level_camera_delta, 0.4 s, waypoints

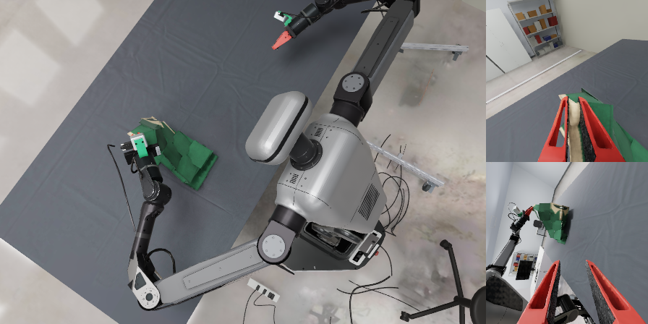R 128 1144 662, -76 38 -53, 4 84 54, 36. L -345 1062 286, -41 37 83, 91 21 36, 14. Camera 1363, 0 98 19, 100 0 0

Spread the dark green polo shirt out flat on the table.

R500500500500500500499 L437394455503494513486
